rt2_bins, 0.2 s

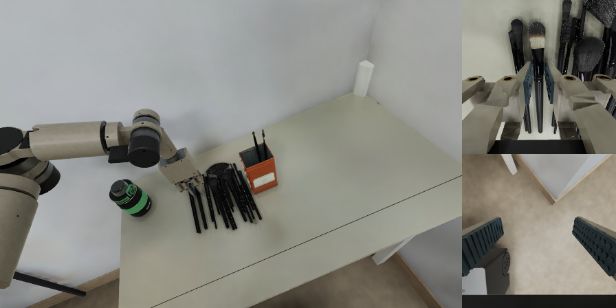R 411 -447 -234, 32 -3 -95, -2 -100 2, 76. L 586 385 20, 0 0 -100, 60 -80 0, 14. Base. Head 25 53. Camera 341 19 607, 53 39 -75, 35 -91 -23

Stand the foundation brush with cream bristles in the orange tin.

0 128 128 128 128 128 128 0 135 133 128 128 128 128 205 128 128 128 128 128
